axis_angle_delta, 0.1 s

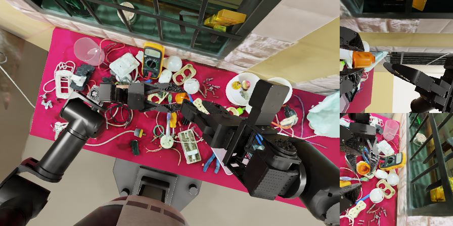R 348 -48 256, 37 48 -80, 19 -88 -44, 56. L 354 -18 197, 21 -98 7, -98 -21 1, 31. Camera 307 1 760, -1 2 -100, 25 -97 -2

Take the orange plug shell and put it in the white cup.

right position: 0.1 0.0 0.0; rotation: 0.55 -0.83 -0.13 0.1; gripper: 5.7
left position: -0.1 -0.1 -0.2; rotation: 0.14 -0.80 -0.58 0.1; gripper: 0.0
